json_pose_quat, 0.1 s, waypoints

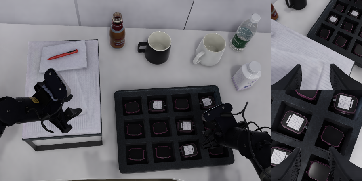R 238 -256 86, 38 16 -91, 44 -90 3, 41. L 268 149 205, 38 -53 -75, -81 -59 1, 41. Camera -14 21 933, 41 -5 -91, 1 -100 6
{"right": {"position": [0.238, -0.256, 0.086], "rotation": [0.035, -0.952, -0.224, -0.207], "gripper": 0.041}, "left": {"position": [0.268, 0.149, 0.205], "rotation": [0.162, 0.835, -0.423, 0.311], "gripper": 0.041}}

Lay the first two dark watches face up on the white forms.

{"right": {"position": [0.236, -0.241, 0.082], "rotation": [0.054, -0.931, -0.309, -0.188]}, "left": {"position": [0.258, 0.097, 0.196], "rotation": [0.163, 0.810, -0.490, 0.280]}}
